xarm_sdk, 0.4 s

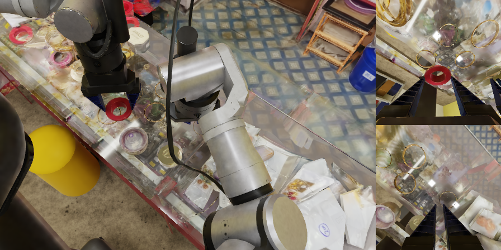R 426 22 43, 18 19 -96, 71 -71 0, 19. L 321 189 70, -8 -8 -99, 71 -71 0, 69. Camera 151 -191 697, 35 30 -89, 65 -76 0
right.set_servo_cartesian([426.5, 22.4, 43.5, -179.8, -15.2, 45.1])
right.set_gripper_position(157)
left.set_servo_cartesian([321.1, 188.7, 70.3, -179.9, 6.3, 44.9])
left.set_gripper_position(565)

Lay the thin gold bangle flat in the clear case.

right.set_servo_cartesian([425.9, 24.8, 15.6, -179.5, -14.9, 45.0])
right.set_gripper_position(154)
left.set_servo_cartesian([321.1, 188.8, 70.5, -179.9, 6.3, 44.9])
left.set_gripper_position(483)
